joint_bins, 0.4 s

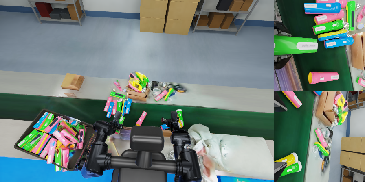R joints 12 -9 1 -123 -4 55 5, 464 -224 171, 81 12 -58, 16 -99 2, 107. L joints 6 22 -6 -123 38 81 17, 380 208 109, 48 -13 -87, -26 -96 0, 43. Camera -122 34 1388, 57 3 -82, 8 -100 2

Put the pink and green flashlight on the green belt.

128 128 128 128 128 128 128 255 97 124 106 154 132 127 132 0
